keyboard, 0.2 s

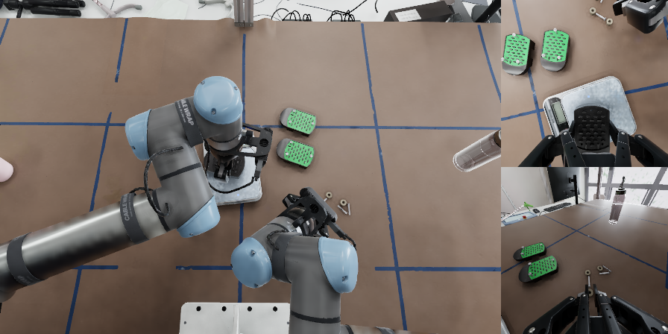R 174 732 152, 54 71 45, 65 -1 -76, 13. L -47 721 265, 0 100 0, -21 0 -98, 66. Camera 786, 1 94 33, 100 -1 0

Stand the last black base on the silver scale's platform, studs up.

L> d2 f1 s1 e1 x15
